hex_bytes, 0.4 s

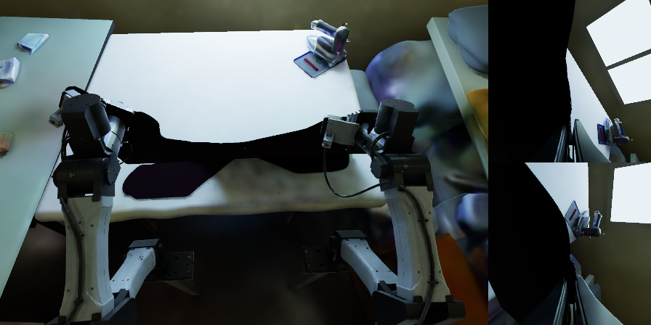R 276 580 443, -8 52 85, 5 -85 52, 8. L -284 518 426, -16 39 91, 49 -77 41, 8. Camera 908, 1 88 48, 100 -1 0

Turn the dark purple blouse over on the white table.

8169FE98977F81880EFFF8DD9CE99C7D68507F1FFF
